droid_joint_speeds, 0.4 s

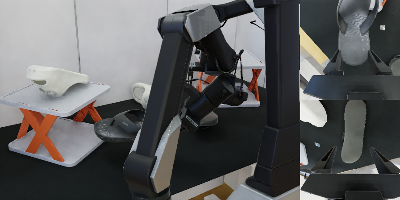R joints 34 125 -115 65 -9 66, 365 -116 145, 10 3 -99, -54 -84 -8, 94. L joints -72 119 -67 58 49 -134, 191 138 124, 52 46 -73, 74 -67 10, 66. Camera -490 621 553, 79 -48 -38, -52 -85 -1

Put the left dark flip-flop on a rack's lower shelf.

[-0.01, 0.08, 0.26, -0.29, -0.09, -0.04, 0.00, 0.08, 0.07, 0.64, -0.63, 0.27, 0.26, 0.73]
